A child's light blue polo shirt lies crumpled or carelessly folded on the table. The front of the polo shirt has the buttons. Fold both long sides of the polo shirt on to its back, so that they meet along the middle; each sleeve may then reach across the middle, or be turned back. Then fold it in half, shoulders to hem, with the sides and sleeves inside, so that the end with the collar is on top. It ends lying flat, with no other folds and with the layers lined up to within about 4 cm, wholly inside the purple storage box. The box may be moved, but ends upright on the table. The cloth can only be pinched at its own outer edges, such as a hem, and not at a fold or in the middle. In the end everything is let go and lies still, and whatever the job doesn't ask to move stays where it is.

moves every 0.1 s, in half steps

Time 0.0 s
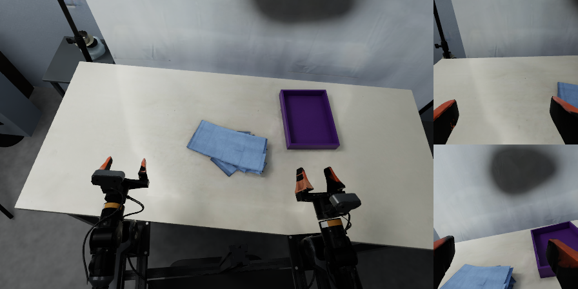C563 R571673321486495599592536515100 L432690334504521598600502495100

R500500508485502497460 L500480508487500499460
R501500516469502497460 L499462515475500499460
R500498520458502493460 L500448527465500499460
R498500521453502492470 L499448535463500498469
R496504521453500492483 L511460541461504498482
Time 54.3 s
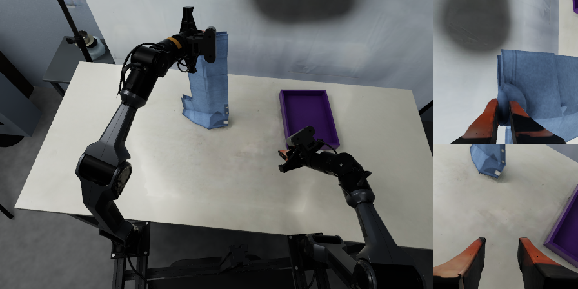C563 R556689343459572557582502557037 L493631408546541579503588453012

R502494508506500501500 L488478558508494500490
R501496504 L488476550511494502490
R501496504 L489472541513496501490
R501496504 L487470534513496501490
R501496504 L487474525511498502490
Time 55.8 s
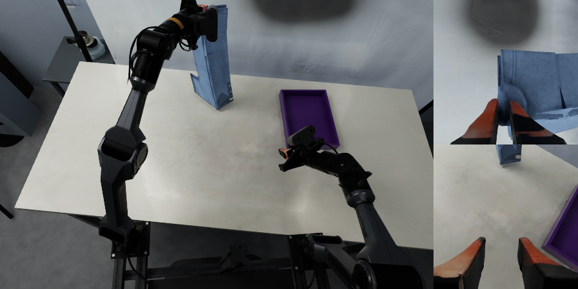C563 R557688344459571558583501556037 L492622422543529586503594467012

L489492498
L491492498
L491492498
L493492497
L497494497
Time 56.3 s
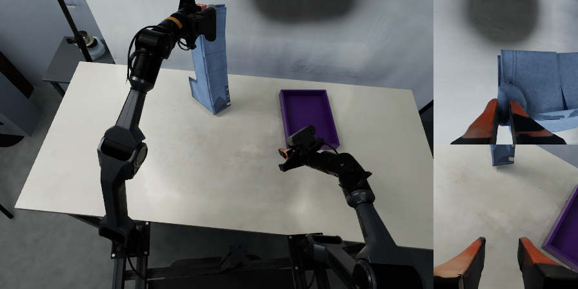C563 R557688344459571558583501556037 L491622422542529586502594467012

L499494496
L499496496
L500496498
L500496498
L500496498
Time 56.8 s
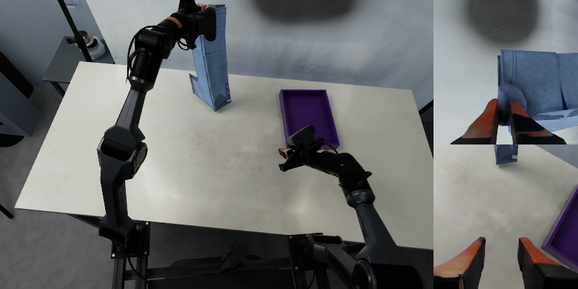C563 R557688344459571558583501556037 L491622422543529586502594467012

L500496498
L500496498
L500496498
L500496498
hold
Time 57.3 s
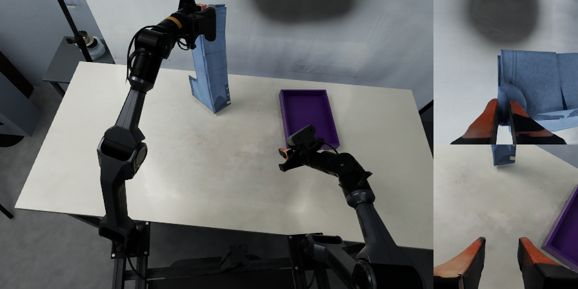C563 R557688344459571558583501556037 L491622422543529586502594467012

hold
hold
hold
hold
hold
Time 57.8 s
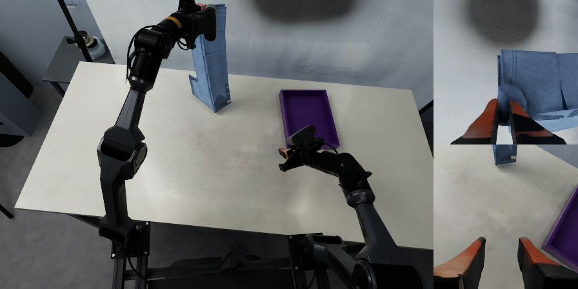C563 R557688344459570558583501556037 L491621422543529586502594467012

hold
hold
hold
hold
hold
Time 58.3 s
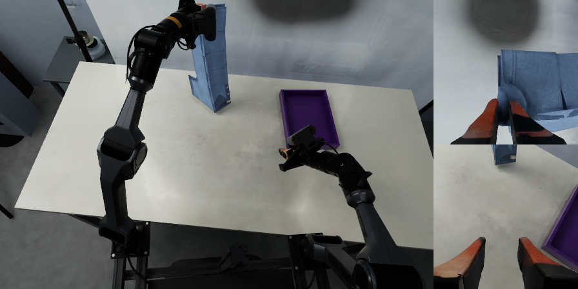C563 R557688344459570558583501556037 L491621422543529586502594467012

hold
hold
hold
hold
hold
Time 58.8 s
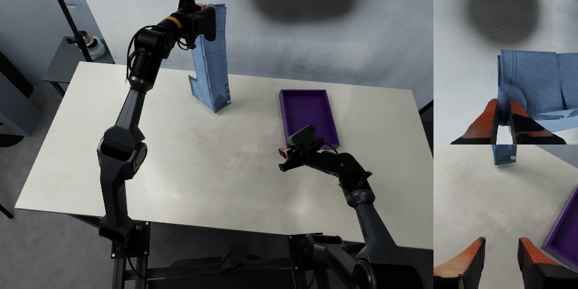C563 R557688344459570558583501556037 L491621422543529586502594467012

hold
hold
hold
hold
hold
hold
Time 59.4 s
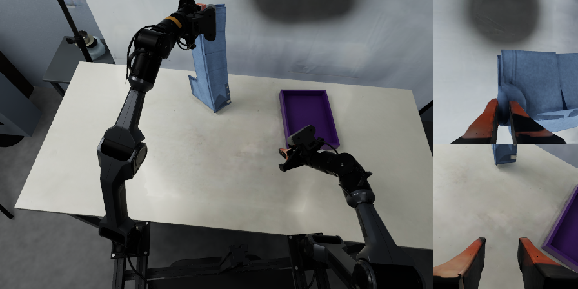C563 R557688344459570558583501556037 L491621422543529586502594467012

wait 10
L500502492502498500490
L500504484506498501490
L500506480508498500490
L505506478510500500490
L507508476511502502490
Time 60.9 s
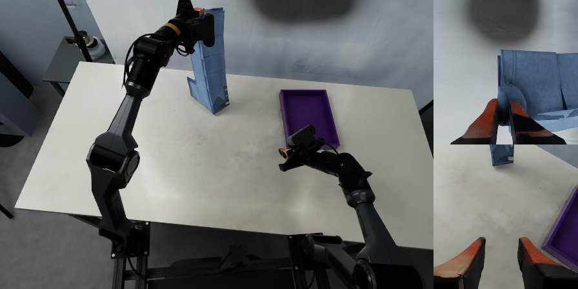C563 R557688344459570558583501556037 L490622418541527587503595469012

L507508474511502502490
L506510470513502503490
L505510468513502503490
L507510468515502503490
L509508467515504503490
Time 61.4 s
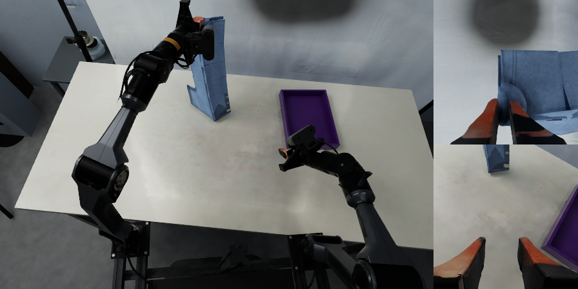C563 R557688344459570558583501556037 L490624411542521588501597476012

L513508466517506502490
L517508466517506502490
L520510461517508502490
L522512458516508500490
L519512455519508502490
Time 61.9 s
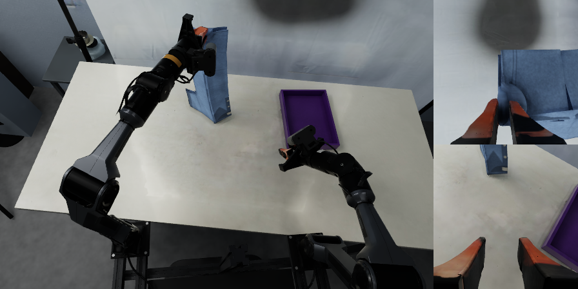C563 R557688344459570558583501556037 L493626403546512588499599487012

L517512455521506502490
L512508471515504501490
L505508474515500501490
L500510473512498499490
L498514474512498499490
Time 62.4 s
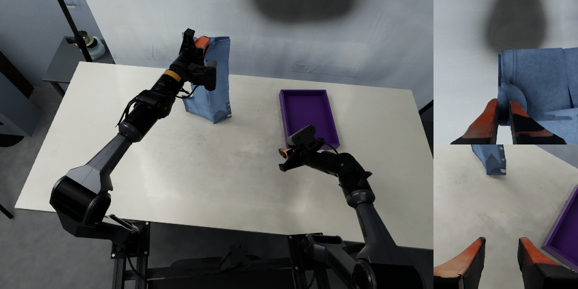C563 R557688344459570558583501556037 L494627396548503588499600497012

L500510484508498500490
L497510488506498501490
L497512488506498501490
L495514487506498501490
L495514487507496503490
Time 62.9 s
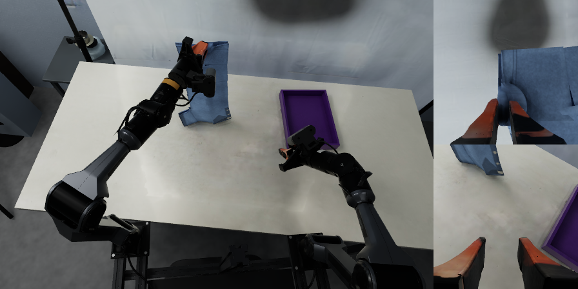C563 R557688344459570558583501556037 L493628392547499588499600501012

L495514487507496503490
L495512489505496503490
L499508494
L500506498
L502506500
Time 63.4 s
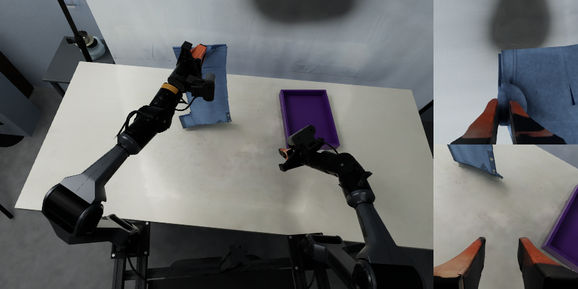C563 R557688344459570558583501556037 L492629391545498589498600503012

L502506500
L502508500
L502508502
L500506502
hold
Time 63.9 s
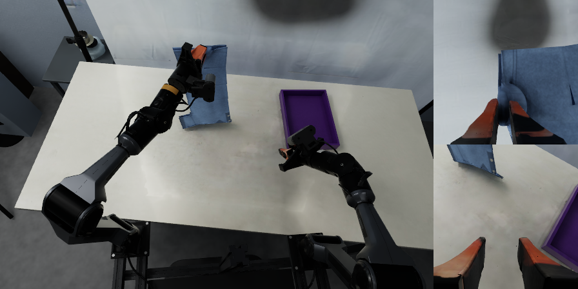C563 R557688344459570558583501556037 L492629390545497589498600504012

hold
hold
hold
hold
hold
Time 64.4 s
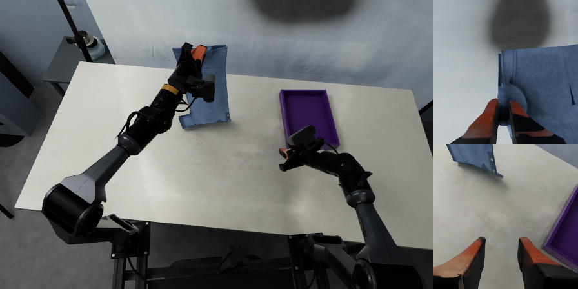C563 R557688344459570558583501556037 L492629390545497589498600504012

hold
L507510496485506499490
L512518491469512499490
L513526485456514497490
L507524478452514498490
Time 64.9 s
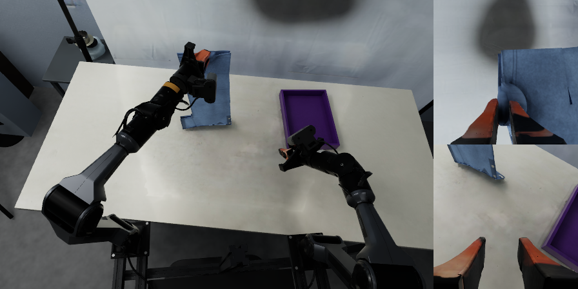C563 R557688344459570558583501556037 L495634389550511586498599488012

L497524468452510498490
L493526459451508499490
L490534445457508499490
L489544433463508500490
L493536442475508499490
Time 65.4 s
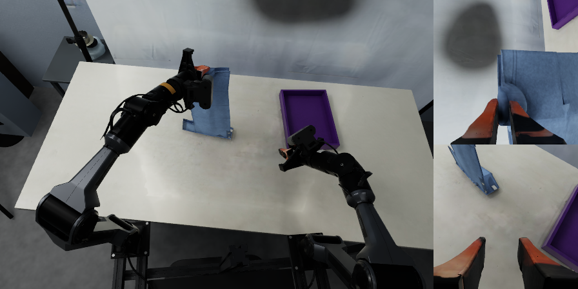C563 R557688344459570558583501556037 L494641380555535576497592460012

L496546444487506499490
L500556443498506498490
L501554447502506500490
L507552447508506498490
L509550447511504495490
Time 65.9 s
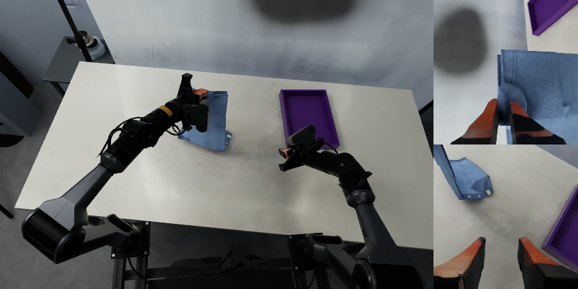C563 R557688344459570558583501556037 L493653369558537573495591458012

L510544453511504495490
L508546451511502495490
L507548447513502495490
L506544452513502495490
L500546451514500497490
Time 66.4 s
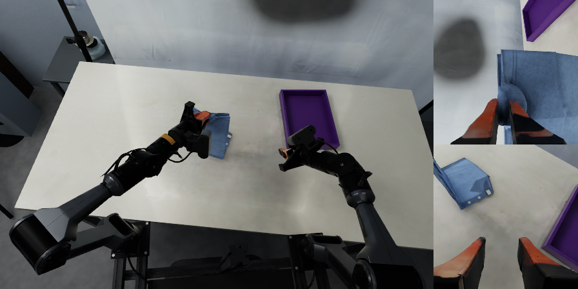C563 R557688344459570558583501556037 L495664359560530574496593465012

L495548448514500497490
L492546453512500499490
L496550452505500497490
L503552448
L504548452501500496490
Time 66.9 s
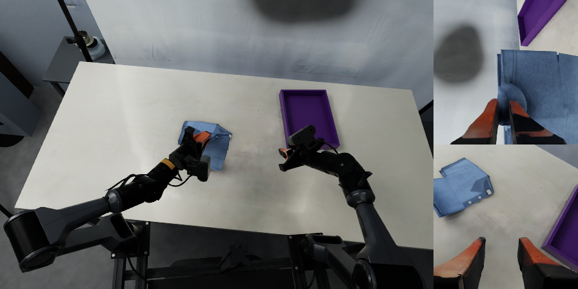C563 R557688344459570558583501556037 L495676347562524575498596471012

L500552453497500497490
L498560451
L498560455494498501490
L491566457491496504490
L486570456487496507490
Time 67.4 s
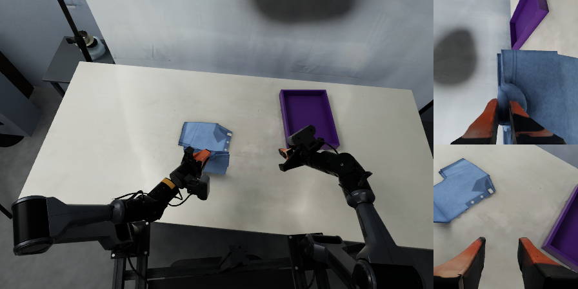C563 R557688344459570558583501556037 L495686337562525574499595469012

L485568460488496509490
L487572458481498508490
L490576453475500508490
L494572454475500506490
L494574452473500506490
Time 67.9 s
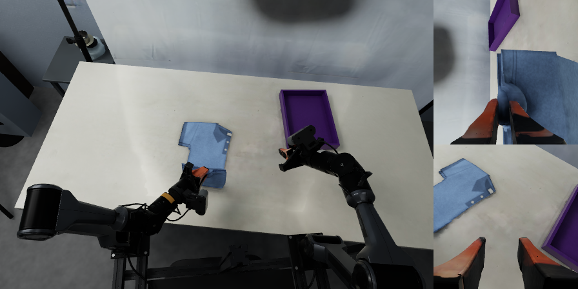C563 R557688344459570558583501556037 L494699327561537570496590457012

L494572454473498506490
L493570457475498506490
L494550471483498506490
L493544477489498505490
L493540479491500504490
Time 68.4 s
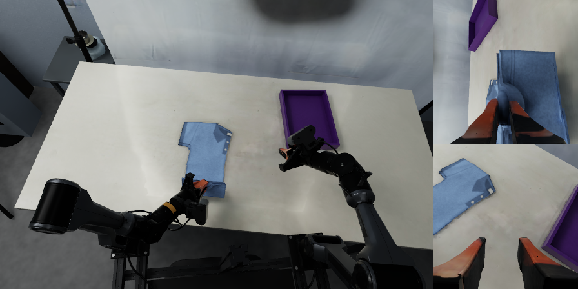C563 R557688344459570558583501556037 L494709320561546565494584446012

L491540479493500504490
L492536481493498504490
L493530485495498503490
L493526487
L492526490
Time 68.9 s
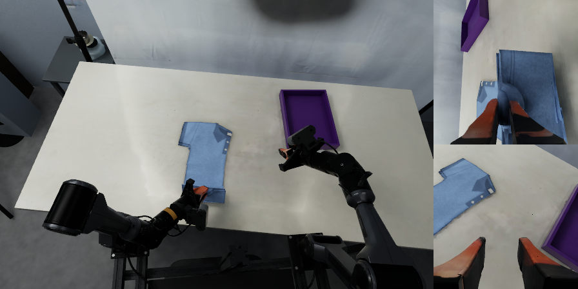C563 R557688344459570558583501556037 L494713317561548563494582444012

L492524490497498503490
L492524490495498503490
L492520493
L491516496
L492514500
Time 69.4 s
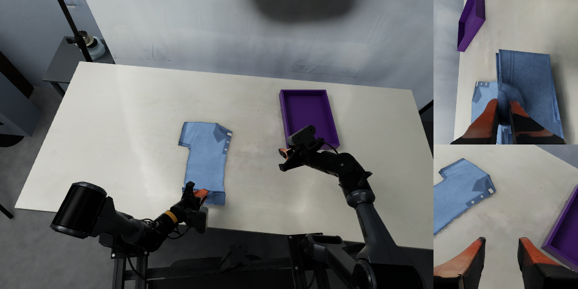C563 R557688344459570558583501556037 L494716315561549563495581442012

L492512500
L492512500
L490510502
L492508502
L496506501
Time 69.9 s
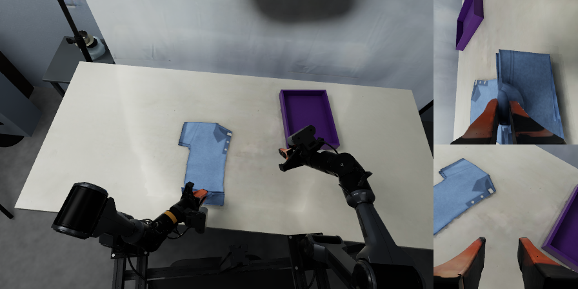C563 R557688344459570558583501556037 L493716315560549563494581442012

L498504500
L498504500
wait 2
L503506512502498502490
L504510528506494501490
L507506523506496499490
L513498524509498496490
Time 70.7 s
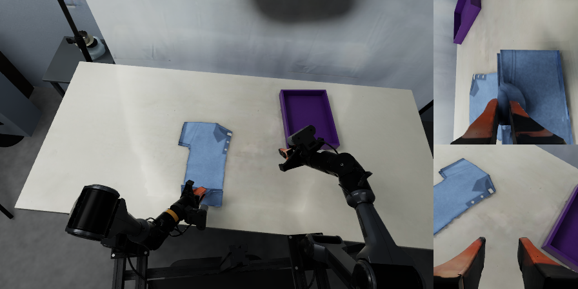C563 R557688344459570558583501556037 L492719318556550566493582443012

L516492525511498495490
L516492527511498495490
L516490517507498494490
L518488515507500492490
L518488515507500494490
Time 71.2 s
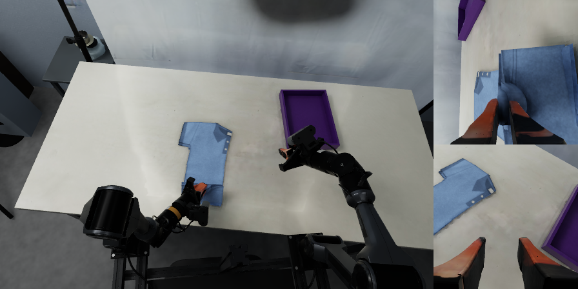C563 R557688344459570558583501556037 L492720322555547569495584447012

L518490517507500494490
L518490517507500494490
L516490519507500494490
L515488513507500494490
L514488507505500495490
